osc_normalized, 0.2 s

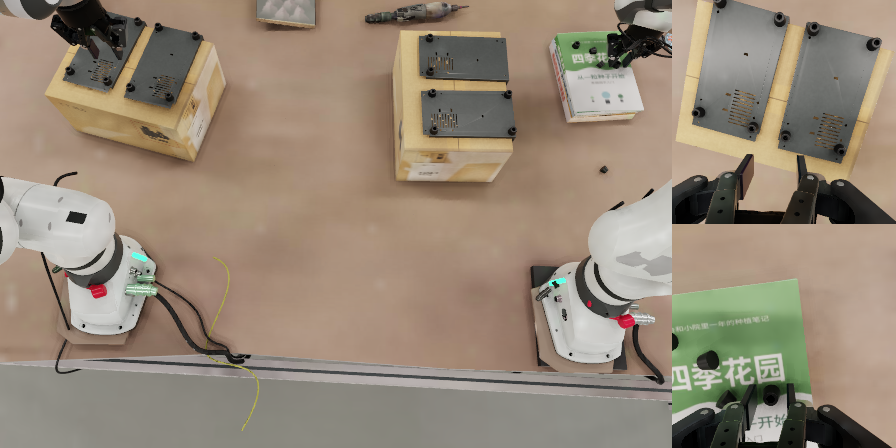R 590 -662 68, -1 -1 -100, 2 -100 1, 32. L 378 509 294, 0 0 -100, 2 -100 0, 44. Camera -278 22 1205, 33 1 -94, 5 -100 1

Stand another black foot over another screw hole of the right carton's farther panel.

[0.000, 0.004, -0.003, 0.000, 0.000, 0.000, 0.25, 0.000, 0.000, 0.000, 0.000, 0.000, 0.000, 0.00]
